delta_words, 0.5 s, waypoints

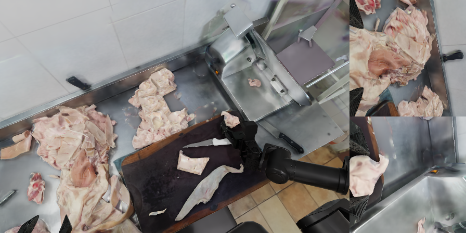R 269 916 355, -11 53 84, 99 1 13, 67. L -417 786 -36, -1 57 82, 100 -2 2, 95. Camera 964, 0 93 38, 100 0 0

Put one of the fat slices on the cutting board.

R right 6 down 6 near 15 tipnear 1 cw 2 close 40
